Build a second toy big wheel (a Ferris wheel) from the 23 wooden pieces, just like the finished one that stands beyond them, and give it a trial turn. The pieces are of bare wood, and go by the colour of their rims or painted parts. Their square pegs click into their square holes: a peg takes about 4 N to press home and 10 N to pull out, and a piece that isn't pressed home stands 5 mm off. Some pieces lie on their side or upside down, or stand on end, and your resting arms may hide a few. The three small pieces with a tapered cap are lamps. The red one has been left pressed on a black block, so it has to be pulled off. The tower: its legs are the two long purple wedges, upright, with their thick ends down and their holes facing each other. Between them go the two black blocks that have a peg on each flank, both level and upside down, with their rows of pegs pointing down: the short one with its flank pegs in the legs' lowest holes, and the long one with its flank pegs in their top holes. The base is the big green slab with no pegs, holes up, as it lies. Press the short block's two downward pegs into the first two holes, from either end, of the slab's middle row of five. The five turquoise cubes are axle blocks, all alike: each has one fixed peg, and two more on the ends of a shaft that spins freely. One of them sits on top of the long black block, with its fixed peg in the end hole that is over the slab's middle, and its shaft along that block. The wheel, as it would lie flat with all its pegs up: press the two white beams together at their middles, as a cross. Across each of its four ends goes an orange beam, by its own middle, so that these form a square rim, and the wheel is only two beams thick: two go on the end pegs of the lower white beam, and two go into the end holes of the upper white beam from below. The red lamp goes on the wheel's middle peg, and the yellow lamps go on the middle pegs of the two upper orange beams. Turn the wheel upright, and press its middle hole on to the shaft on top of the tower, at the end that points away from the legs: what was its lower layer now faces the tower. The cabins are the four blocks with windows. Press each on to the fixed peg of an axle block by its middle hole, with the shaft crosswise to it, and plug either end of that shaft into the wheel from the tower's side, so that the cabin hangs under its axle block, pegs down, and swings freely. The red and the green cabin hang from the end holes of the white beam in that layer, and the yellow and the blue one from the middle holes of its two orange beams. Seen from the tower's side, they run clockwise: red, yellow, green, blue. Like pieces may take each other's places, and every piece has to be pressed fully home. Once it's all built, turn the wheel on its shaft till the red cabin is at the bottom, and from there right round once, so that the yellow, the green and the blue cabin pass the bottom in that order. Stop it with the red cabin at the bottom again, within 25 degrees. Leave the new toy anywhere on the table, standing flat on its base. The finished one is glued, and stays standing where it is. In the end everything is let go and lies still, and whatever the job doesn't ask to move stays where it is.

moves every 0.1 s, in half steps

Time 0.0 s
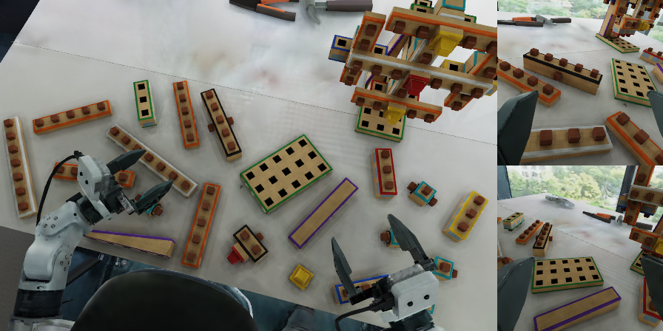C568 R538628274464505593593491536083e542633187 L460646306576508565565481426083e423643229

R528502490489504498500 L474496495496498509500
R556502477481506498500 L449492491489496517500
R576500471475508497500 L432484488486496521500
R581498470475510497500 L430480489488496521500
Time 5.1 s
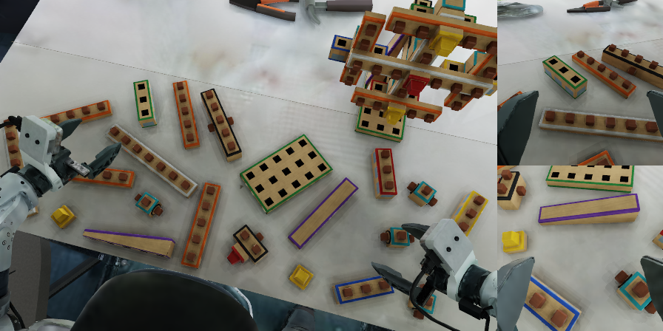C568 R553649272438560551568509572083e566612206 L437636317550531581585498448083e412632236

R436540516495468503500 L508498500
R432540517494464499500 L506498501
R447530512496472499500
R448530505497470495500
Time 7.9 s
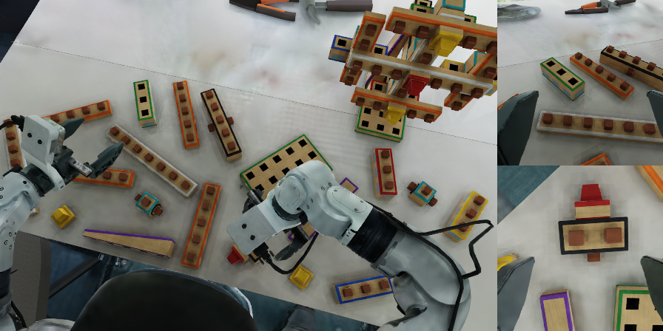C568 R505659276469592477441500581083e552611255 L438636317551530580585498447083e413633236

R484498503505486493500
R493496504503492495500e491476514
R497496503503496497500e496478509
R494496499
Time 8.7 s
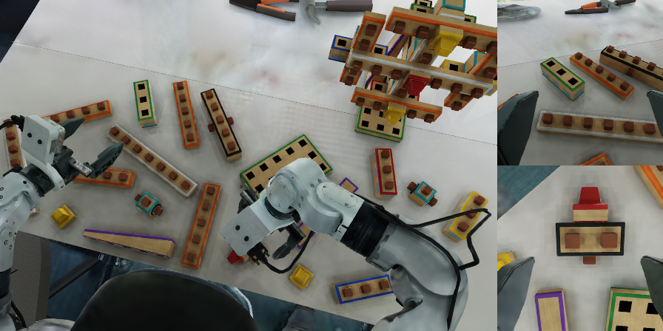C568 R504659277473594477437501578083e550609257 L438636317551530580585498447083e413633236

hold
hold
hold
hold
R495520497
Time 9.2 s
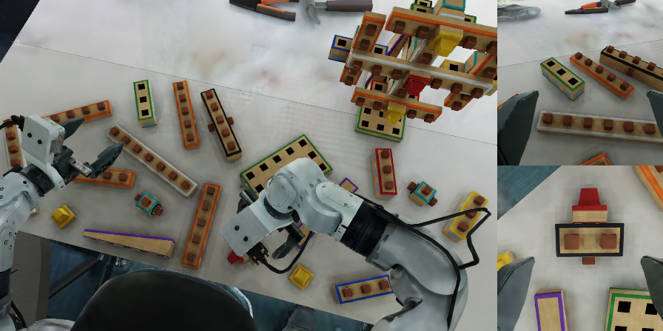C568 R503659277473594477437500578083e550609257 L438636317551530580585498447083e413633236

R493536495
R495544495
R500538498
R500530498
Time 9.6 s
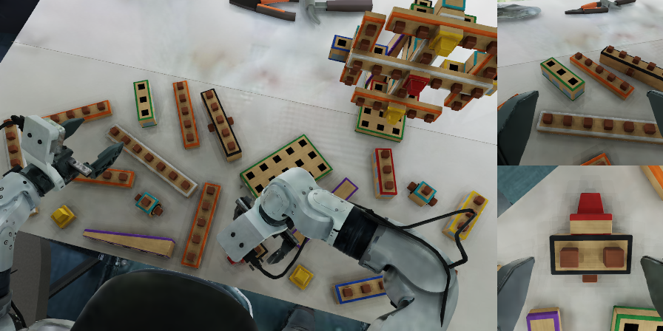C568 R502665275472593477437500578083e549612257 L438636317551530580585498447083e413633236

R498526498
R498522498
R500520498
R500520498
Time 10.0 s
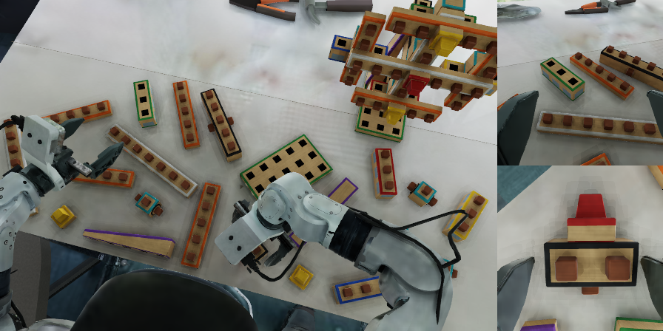C568 R501668275472593477437500578083e548614257 L438636317551530580585498447083e413633236

R499520496e497502503
R499518496e497500503
R502510498
R502504498
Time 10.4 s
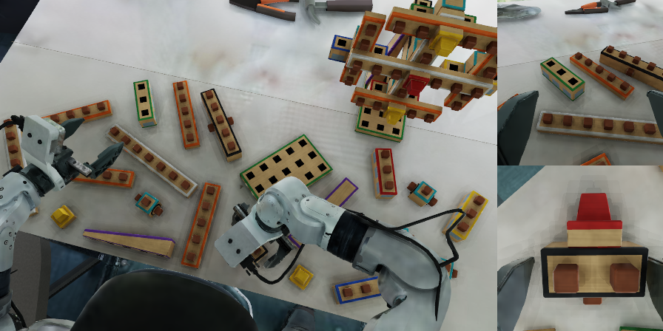C568 R501670274473594478437500578083e548614257 L438636317551530580585498447083e413633236

R500502500498498500460
R500502500500498500460
R500502500500498500460
R502502500500500500460
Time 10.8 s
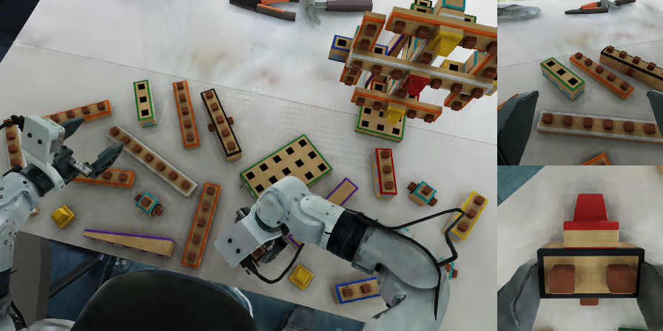C568 R501671275473594478437500577063e547614257 L438636317551530580585498447083e413633236

R502500500500500500460
R502502500500500500460
hold
hold
hold
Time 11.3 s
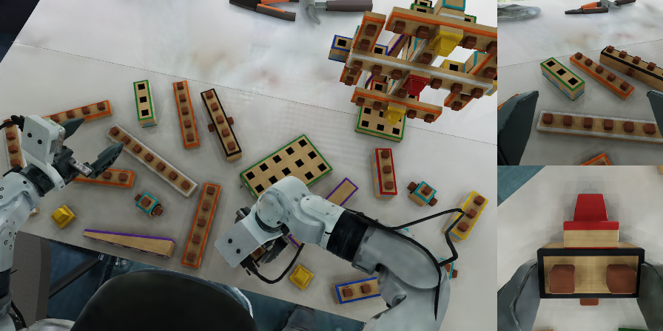C568 R501671275472593478437500577063e548614257 L438636317551530580585498447083e413633236

hold
R498476500499502504490 L515502486508512500473
R497450503500504508490 L533504472516524498473
R486444511503508522490 L545504463522532497486
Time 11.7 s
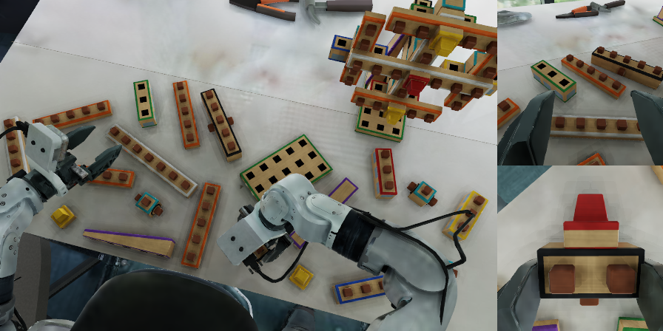C568 R501667275470593478438499579063e549613256 L441637314558526578580500441057e414634234

R476452520505510532490 L549500462524536499500
R472462523507512539490 L549502462524536499500
R473462526507514541490 L547506461524536499500
R474462528507516541490 L547508461524534497500
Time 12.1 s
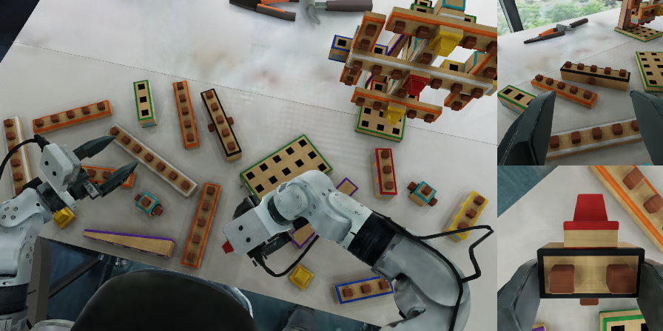C568 R498662278452586483445486583063e552613254 L448636309572514568568507427056e416637231

R472460529508514543490 L546508459524536497500
R474460528508514543490 L546508459522536499500
R476458530510516543490 L546508459522536499500
R476456530509516541490 L548508459522536497500
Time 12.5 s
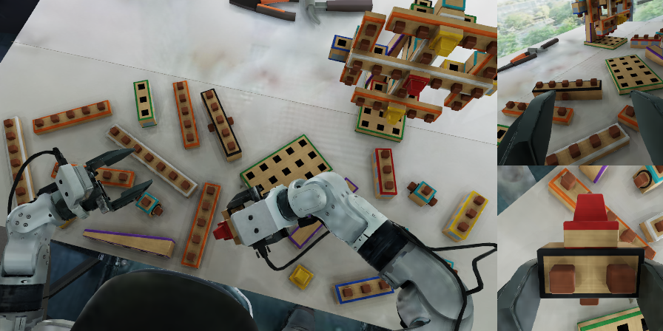C568 R495658281432573491459472587063e554616250 L456637302585504553552518416056e419640230

R476456530509516541490 L548508459522536497500
R476456530508516543490 L548510457522536497500
R476456530508514543490 L548510457522536497500
R482466520506508529490 L532508470514524497500
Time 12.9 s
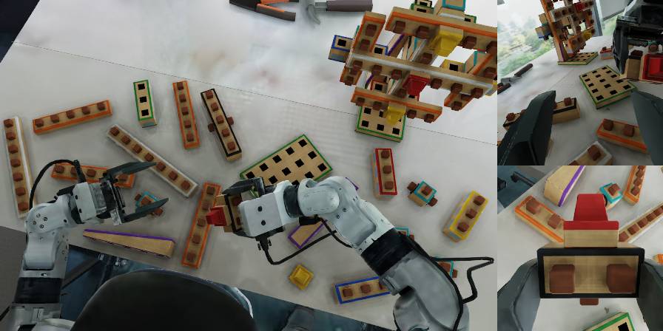C568 R491652286416554501476461589063e555620247 L465638295595495532532531410056e423644233

R484466520506508527490 L529508473512522499500
R485468518506510527490 L528508471512522497500
R484468518506510527490 L530506471512522497500
R488474513504506520490 L520506479508514498500
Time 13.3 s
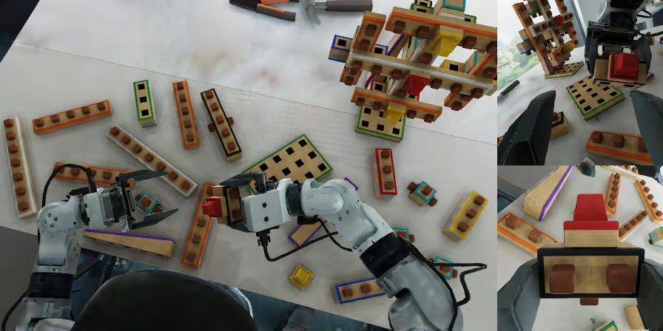C568 R489649289410542507487456589063e554623246 L469639290598493521522538410056e425645235

R492482508503502512490e493512497 L519506484506514499500
R495486505501502506490 L517504484506514499500e492494510
R497488503 L519504484506514499500e488492509
R498492502 L517502484505512497500
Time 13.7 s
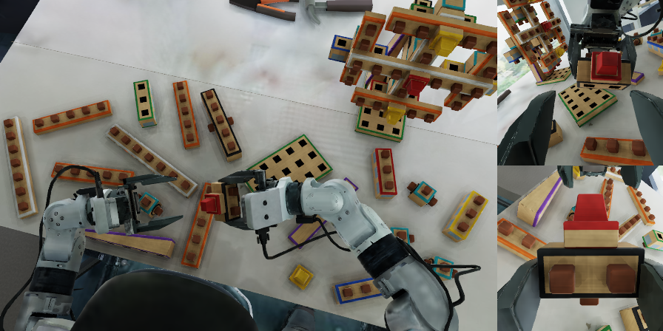C568 R488648289409540509489455589063e554624246 L472640288599493513515542411056e424644236

R498492502 L517502484505510495500
R498494500 L515500486505512497500
R498494500 L513500487503510497500e494494510
R498496500 L508500492502506498500e491492506
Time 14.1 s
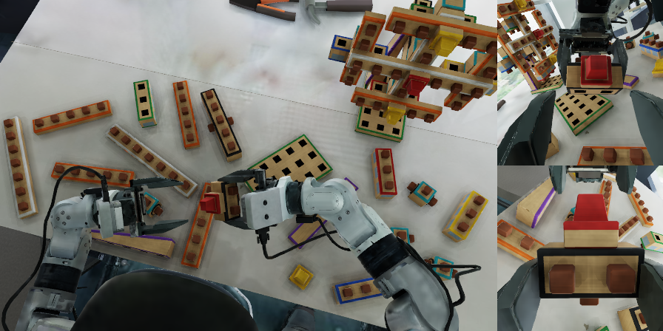C568 R488647289408539509489455589063e554624246 L474640286599492508511545412056e425644238

L505500495
L503500497
hold
hold
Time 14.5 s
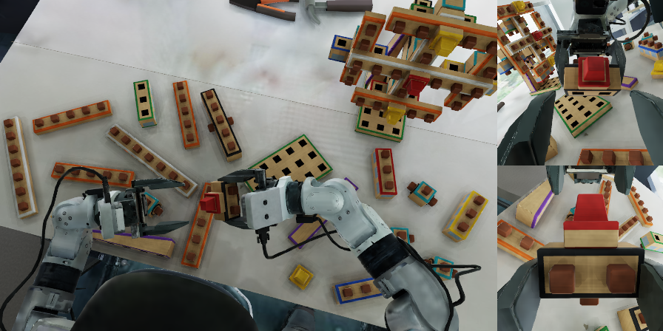C568 R488647290408539509489455588063e554624246 L474640286599491507511545412056e424644238

hold
hold
hold
L518502500
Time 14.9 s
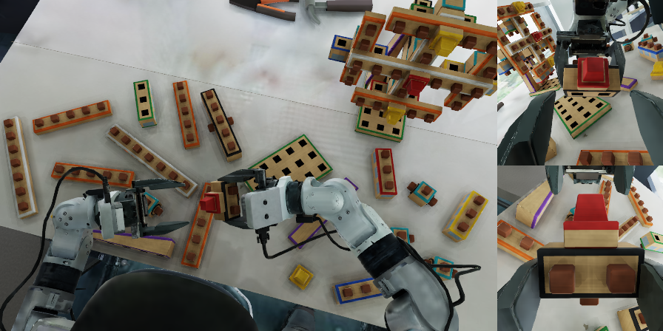C568 R488647290408539509489455589063e554624246 L474640286599490507511545411056e424644238

L535502500
L543502499
L538502498
L533500499
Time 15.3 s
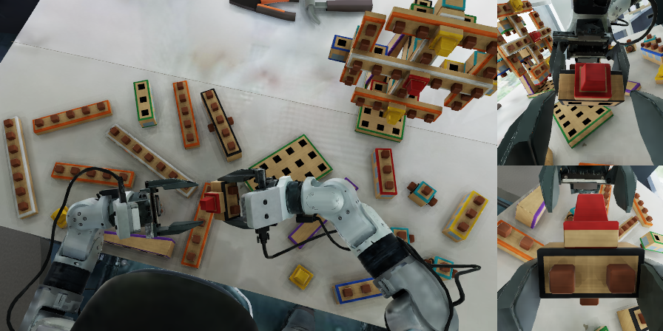C568 R488647290408539509489455589063e554624246 L480640286599490508511544411056e426645238

L527500500502500500500
L524498499
L522498499
L522496499
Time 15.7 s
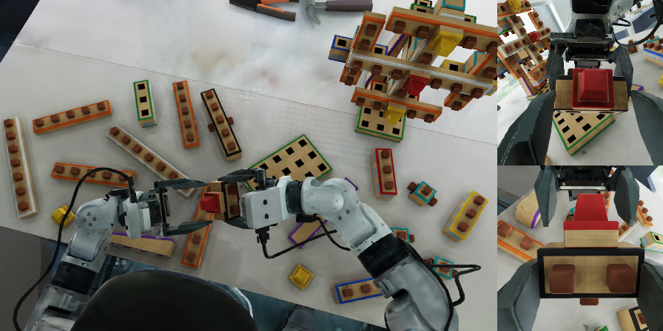C568 R488647290408539509489455589063e554624246 L484640286599490508512545411056e427646238

L522496499
L518498498
L512498499
L508498498
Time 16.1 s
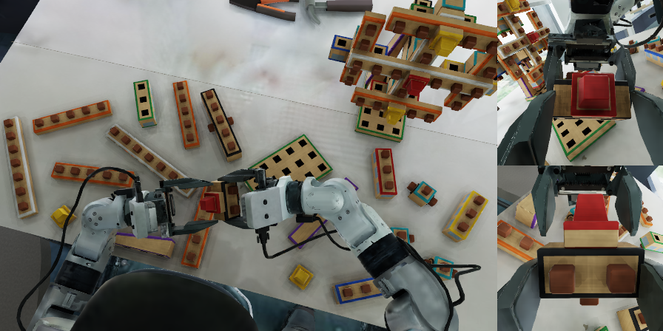C568 R488647290408539509489455589063e554624246 L486640287599490508512545411056e428646239

L506498499502502500460
L506498499502502500460
L506498499502502500460
L503498497502502500470
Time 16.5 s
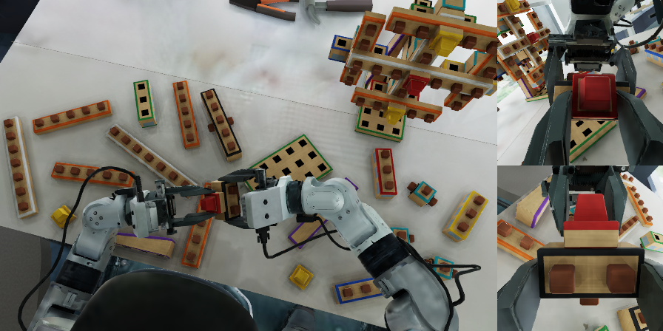C568 R488647290408539509489455589063e554624246 L486640287599490508512545411031e428647239

L503498497502502500470
L502498498502502500470
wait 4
R502506502500502498490 L502494498
R507512505497504497490 L500490498503500497490
R514520507496506493490 L500486498505500497490
R519526510494508491490 L497482497507502494490
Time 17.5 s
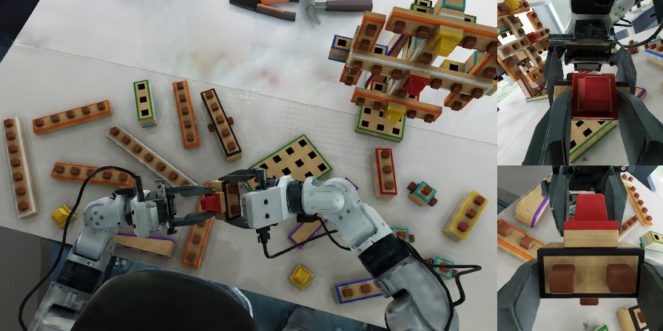C568 R488647290408539509489455588063e554624246 L486640287599490508511545411031e428647239

R525534513493510487490 L495478495508502492490
R528536514493510487490 L492474493508500492490
R528538514493510487490 L492472493508500492490
R532540515493512485490 L492470492508500492490
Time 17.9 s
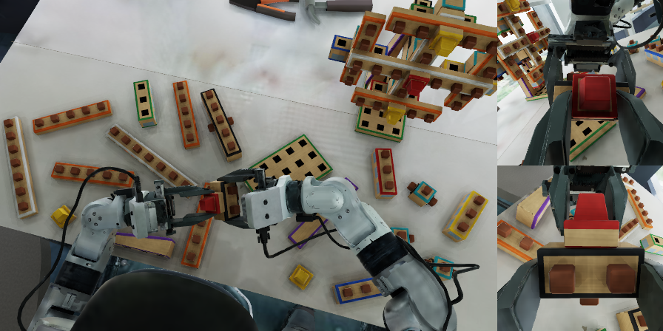C568 R488647290408538508488454588063e553624247 L485640287599491508512545411031e428647239

R537542518493514485490 L490468492508502492490
R534538517493510489490 L485470489507502492490
R533532517494508493490 L483472487505502495490
R536532517494510491490 L485474489505502495490
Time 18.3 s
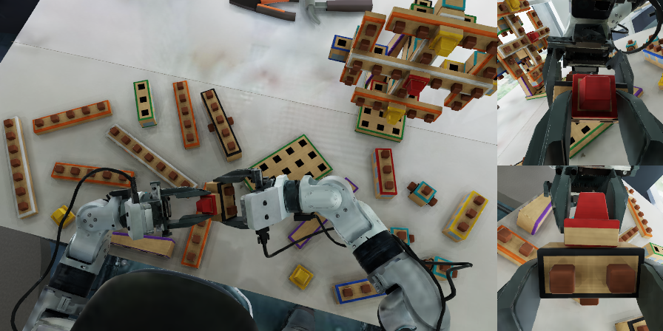C568 R486647289406534504486452587063e552625247 L484639286599492508511544411031e426646238

R539530518496510491490 L488476490503502495490
R539530518496510491490 L485480489503500497490
R539532520493512489490 L486482491
R544534521493516487490 L489484494
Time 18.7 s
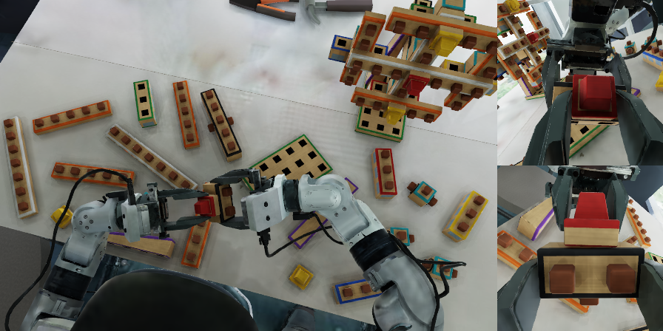C568 R486646288405531502485450585063e551626248 L484638285599492509511544411031e425645237

R544534523493518485490 L491484496
R544534523493518485490 L491486496
R544534523493518485490 L491486496
R544536523493518485490 L489486496
R544536523492518483490 L489486496
R544536525492518483490 L489486496
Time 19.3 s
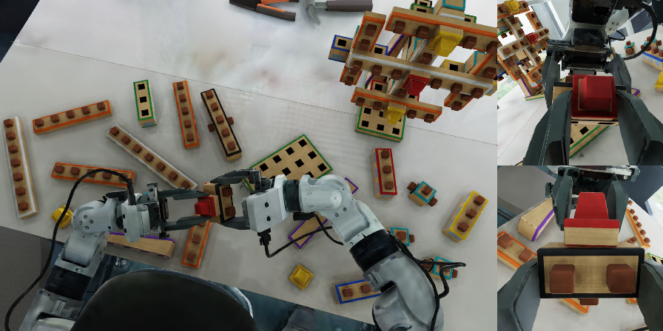C568 R486646288405531502485450585063e551626248 L484638285599492508511544411031e426645237

R532526515490520482490 L506496507505502495490
R520518508489520480490 L522508516507502492490
R529534512486522474490 L517500511508502492490
R508528498490508484490 L505500503503498495490
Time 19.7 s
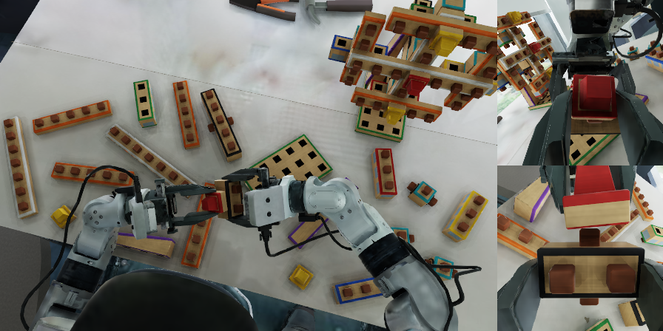C568 R490650291410541510491457590063e554624246 L486637286599487506511548413031e429647239

R525540511492510481490 L491488498505498495490
R529538512492508483490 L489482496505498495490
R522526507495506489490 L490484500
R515518505499502494490 L489490498
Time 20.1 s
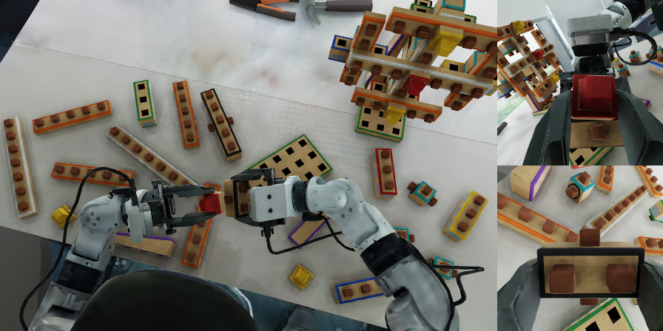C568 R493654292413548513492461592063e554624246 L486635285599485505512550414031e428647239

R513514503 L487492499
R508504500502496502490 L485498497496498501490
R499494496506492507490 L485502499493498504490
R497488495506492509490 L486506501493498506490
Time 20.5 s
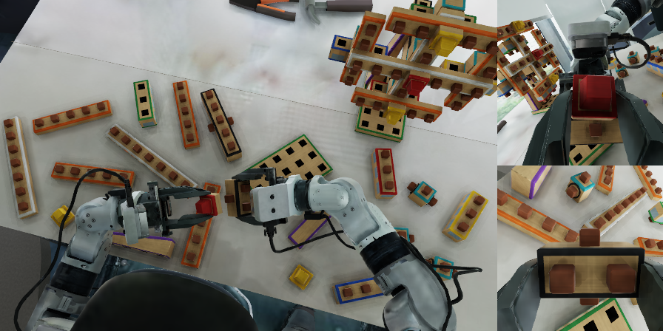C568 R493654293412546512491459591063e553624246 L484635284599486505512549414031e427646238

R497488495504494509490 L488506501493498506490
R497488495504494509490 L488506501493498506490
R495488495504494509490 L488506501493498506490
R497488497504494509490 L488506501493496506490
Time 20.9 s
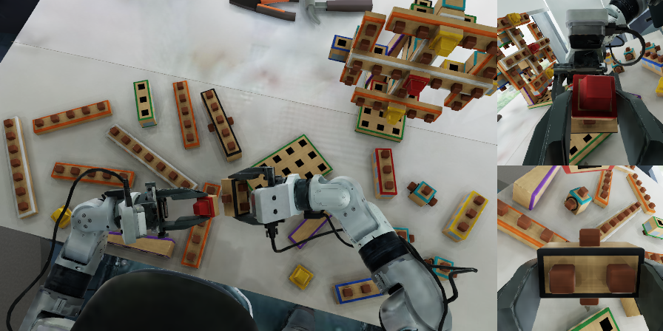C568 R492652292409540510490456589063e552625247 L483636284599489506510547412031e425645237

R499492496503496505490 L490504500495496503490
R502498498 L493500504
R503502497 L493500506
R503502497 L493500506
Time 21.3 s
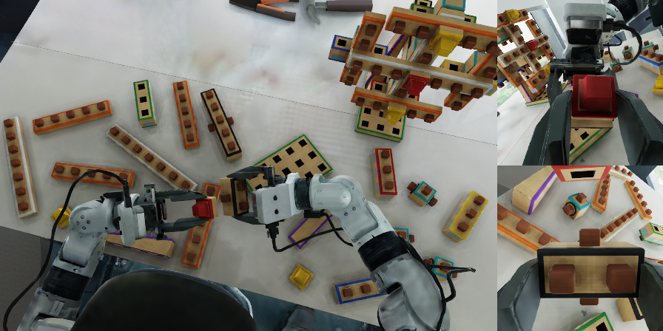C568 R492651292408538509490454588063e552625247 L483636283599490506510546412031e425645237

R503504497 L493500506
R503504497 L495500503
R503502497
hold
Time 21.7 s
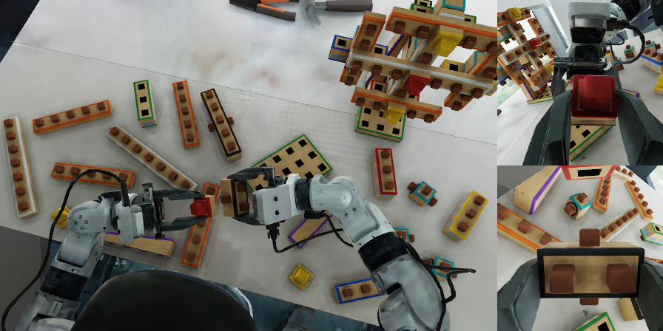C568 R492651292408538509489454588063e552625247 L482636284599490507511545412031e424644236

hold
hold
hold
R524496499497514505490 L473506508493488495490
R550492495493530508490 L447510518486474493490
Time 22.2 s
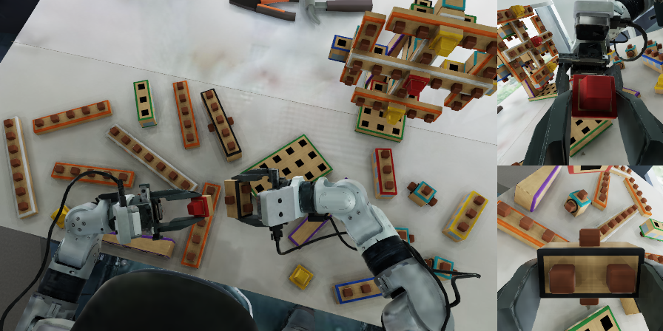C568 R495651291408538513494456589063e554625244 L480637284599490512515542411031e424644234

R567484495492540512490 L428512524483464489490
R562478494493540514490 L424510527483462489490
R561476497493540516490 L422508528483460487490
R563478498493540516490 L422510528481460488490
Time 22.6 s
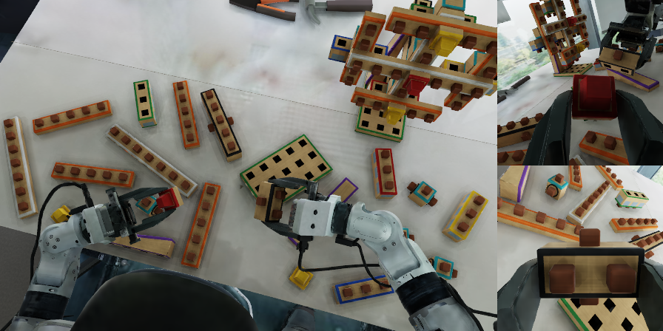C568 R508650290412533534520461590063e562622232 L466639288593487535538530413031e422642227

R566478500495540515490 L422510528481460488490
R567480499495540515490 L420512528479460488490
R569478497495540515490 L420514528481460488490
R569478497495542515490 L420514526479460488490
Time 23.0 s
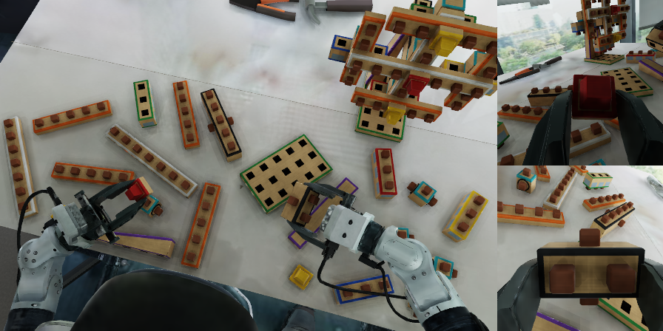C568 R521648288421529554545468583063e566617222 L453641293581487558559517421031e421641222

R569478499495542513490 L420516526479460488490
R569478499495542513490 L419516524479462490490
R571480499495542513490e503474456 L417518524479460490490
R573480498495542513490e502474461 L417518523479460490490
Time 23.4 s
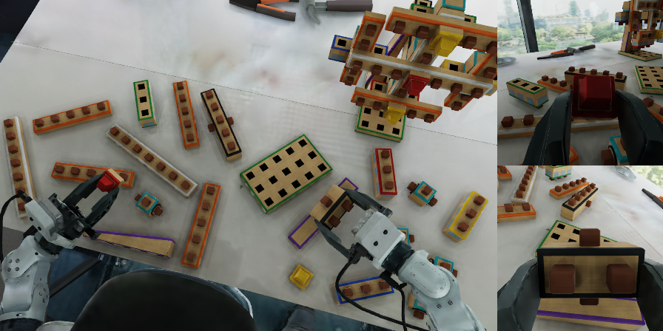C568 R533645287435527571568477570063e567611214 L439644298564490576577504436031e421639219

R576478500497542513490 L415518523479460488490
R578478499496542511490 L415518523479460488490
R575480498495542513490 L415518521477460491490
R577482497494542511490 L416518521477460491490
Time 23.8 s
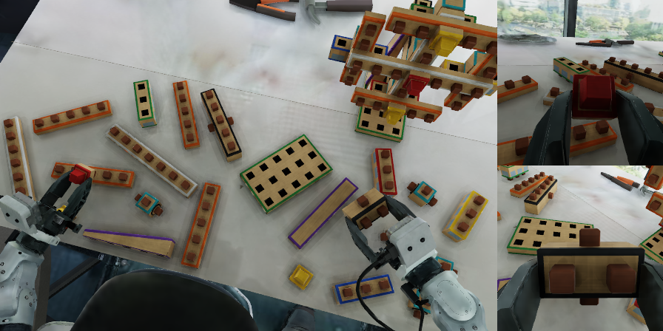C568 R546643286454527584585485551063e567605209 L425647302543497590590490456031e420638217

R577482497494542511490 L416518521477462491490
R579484495494542511490 L416518521479462490490
R579484495495544513490 L412518519477460491490
R581484494495544513490 L412518518477460491490
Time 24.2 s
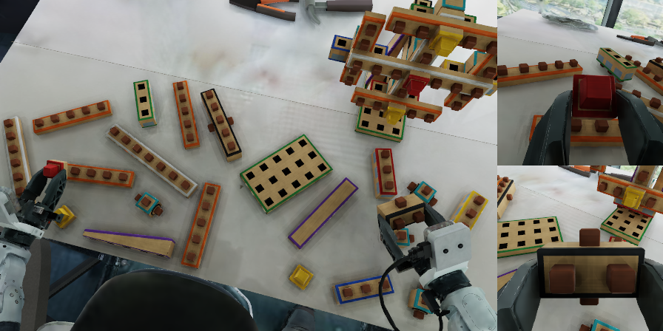C568 R559641284475529592596494528063e566597208 L412650306522508597596480480031e418636218

R581484494494544511490 L414516517477460491490
R581484494494544511490 L414518517477460491490
R554490496497528507490 L414518517478460493490
R530494497500514502490 L414518517480460492490
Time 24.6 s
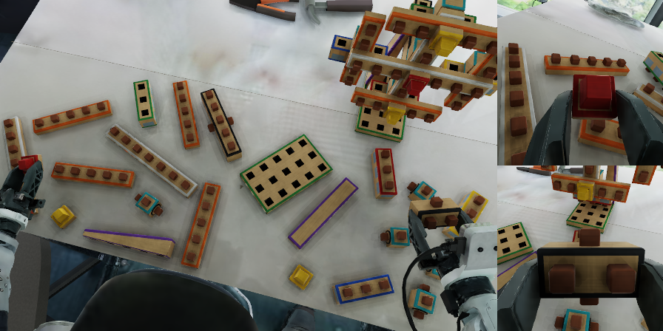C568 R569638284492530595600500508063e566590211 L398653310500520598596473506031e416635222

R514500497 L438512508487472495490
R509504496 L446510504487476495490
R507506494 L448508505487478497490
R507508494 L446506508489478496490
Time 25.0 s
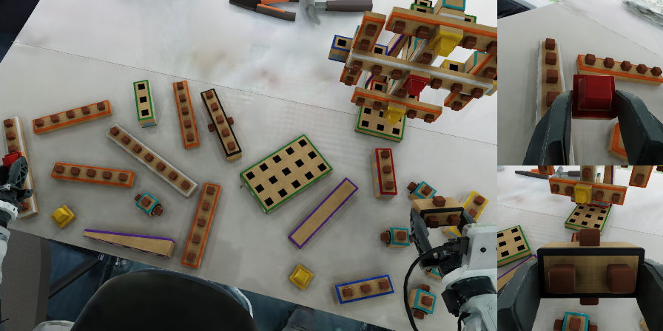C568 R570638284493530595600501507063e566590211 L390655312487528595593471521031e414634226

R505506495 L456506504491482498490
R503504497 L466510501494486499490
R503504497 L473512500494490499490
L478514501496492501490
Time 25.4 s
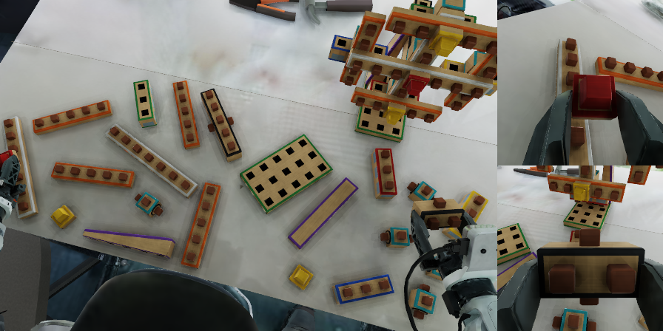C568 R570638283493530595600501507063e566590211 L385657313481532593591469529031e414634228

L482516500496494501490e505508511
L482514500497494503490
L483514498497494503490
L483514496496494501490
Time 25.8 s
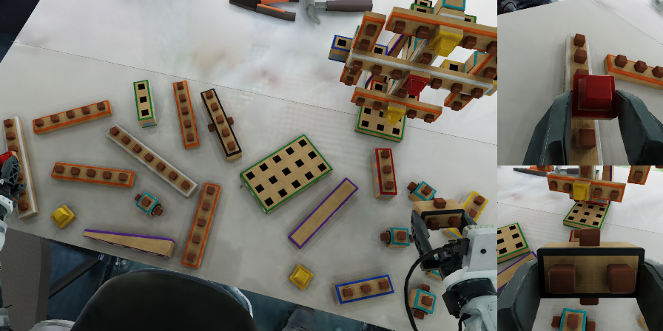C568 R570638283493531595600500507063e566590211 L383659313478533592589469532031e414635230

L487508497
L489506496
L493502497
L496500499
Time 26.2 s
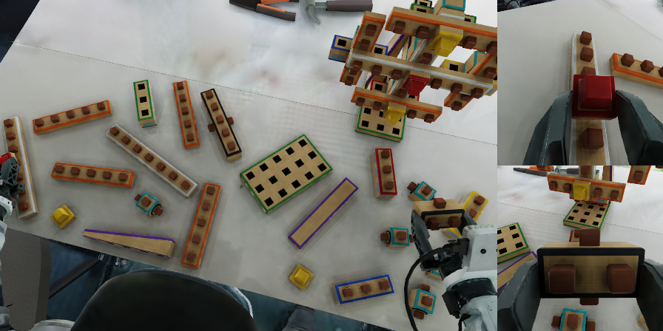C568 R570638283493531595600500507063e566590211 L382660313477534591589469534031e415635231

L496498499
L496498499
hold
hold
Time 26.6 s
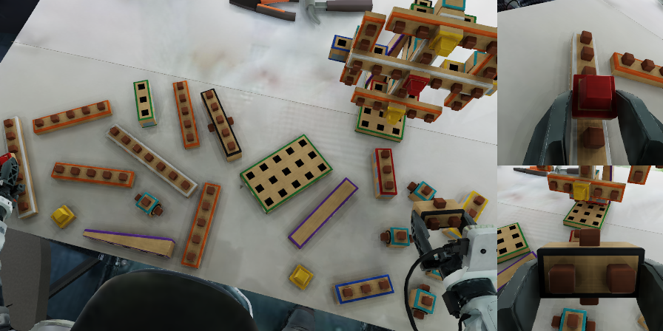C568 R570638283493531595600500507063e566590211 L382661313477535591589469534031e415635231

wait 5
L502496502
L502494502
L502500502
L502506502
